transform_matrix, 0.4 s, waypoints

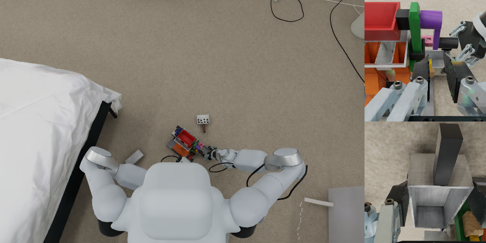R 362 -165 32, 33 39 -86, -79 61 -3, 56. L 301 -73 190, 68 -56 -48, -63 -77 0, 18. Camera 43 -14 1495, 34 0 -94, 1 -100 0
right matrix: -0.516 -0.792 0.327 0.362 -0.691 0.610 0.388 -0.165 -0.507 -0.026 -0.862 0.032; gripper: 0.056
left matrix: 0.371 -0.633 0.680 0.301 -0.299 -0.774 -0.558 -0.073 0.879 0.003 -0.476 0.190; gripper: 0.018

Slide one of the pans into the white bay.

right matrix: -0.512 -0.795 0.327 0.370 -0.693 0.606 0.390 -0.154 -0.508 -0.027 -0.861 0.033; gripper: 0.043
left matrix: 0.371 -0.633 0.679 0.301 -0.299 -0.774 -0.558 -0.073 0.879 0.004 -0.477 0.189; gripper: 0.019
